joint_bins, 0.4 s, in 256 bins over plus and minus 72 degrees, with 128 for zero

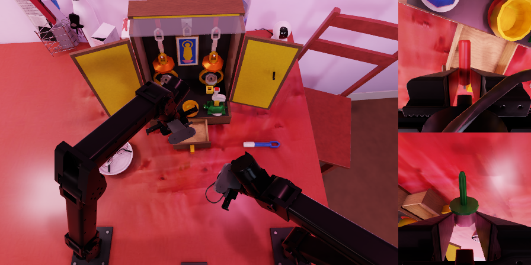R joints 44 64 37 -25 -1 -22, 205 -92 102, 41 45 -80, -88 43 -21, 27. L joints -34 118 104 -65 4 124, 366 53 107, 12 -17 -98, 38 -90 20, 15. Camera -5 -4 861, 43 -2 -90, 0 -100 2

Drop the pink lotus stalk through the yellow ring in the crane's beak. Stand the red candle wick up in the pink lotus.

132 143 140 155 157 137 0 140 110 103 148 156 97 0
